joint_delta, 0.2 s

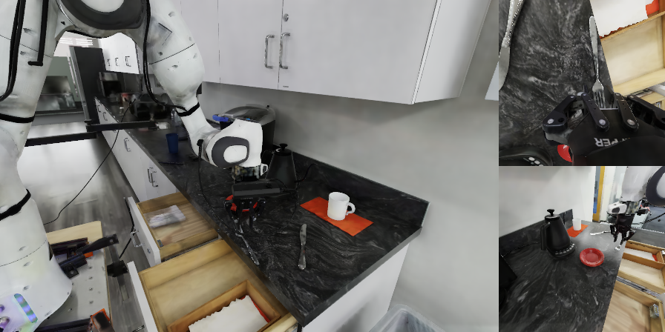R joints 1 26 0 -127 -3 152 -68, 533 4 246, -5 -4 -100, -95 32 3, 38. Camera 176 -563 725, 51 78 -37, 84 -54 2

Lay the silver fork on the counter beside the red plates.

R465472498451534540378499
